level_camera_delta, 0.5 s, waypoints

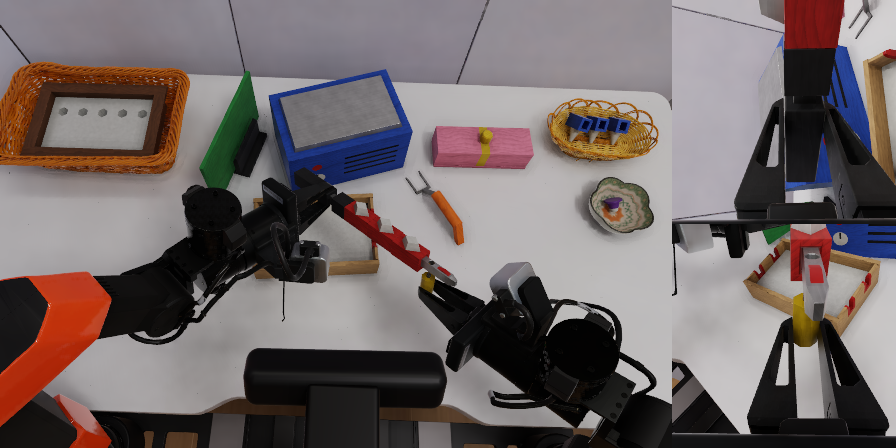R 122 569 171, -68 31 66, 73 28 62, 14. L -4 591 309, 73 26 63, 1 91 -40, 22. Camera 744, 2 91 41, 100 -2 0

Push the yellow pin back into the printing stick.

R500488506500499498486 L500500500500500500478
